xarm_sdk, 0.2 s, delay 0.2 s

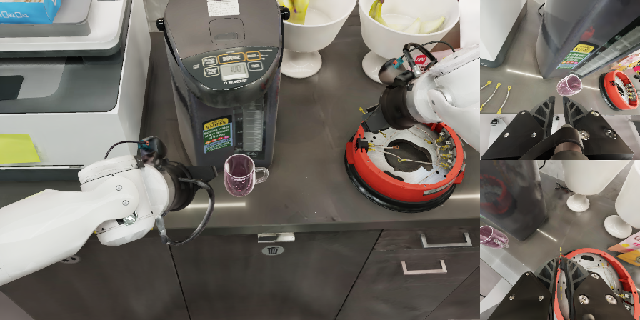R 594 -261 157, 49 28 -82, 52 -85 2, 1. L 479 64 141, 57 -36 -74, 2 -89 45, 13. Camera 17 12 869, 57 -3 -82, -6 -100 0
right.set_servo_cartesian([594.1, -261.2, 157.2, 178.5, -34.4, 32.3])
right.set_gripper_position(5)
left.set_servo_cartesian([478.8, 64.1, 140.8, 148.6, -30.0, 18.6])
left.set_gripper_position(126)

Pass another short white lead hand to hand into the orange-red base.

right.set_servo_cartesian([619.1, -309.8, 145.0, 165.7, -32.6, 44.7])
right.set_gripper_position(0)
left.set_servo_cartesian([481.3, 108.6, 110.3, 160.9, -31.9, 10.6])
left.set_gripper_position(122)
